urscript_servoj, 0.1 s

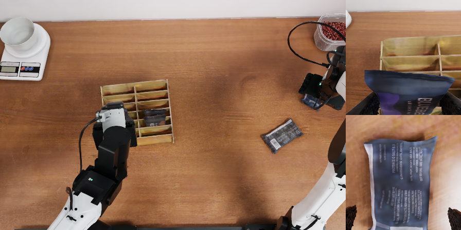R joints -21 120 82 -35 2 8, 422 -419 29, 26 -15 -95, -49 -87 0, 78. L joints -24 55 24 1 -28 -12, 308 196 164, 89 11 -44, 10 -99 -5, 50. Camera 15 35 901, 37 1 -93, -1 -100 -2
servoj([-0.3709, 2.0970, 1.4366, -0.6078, 0.0413, 0.1391]) # right
rq_move(25) # right
servoj([-0.4236, 0.9610, 0.4199, 0.0163, -0.4945, -0.2150]) # left
rq_move(108) # left

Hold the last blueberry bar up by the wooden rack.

servoj([-0.3660, 2.1403, 1.4272, -0.5678, 0.0420, 0.1358]) # right
servoj([-0.4241, 1.0201, 0.3962, 0.0507, -0.4927, -0.2156]) # left
rq_move(127) # left
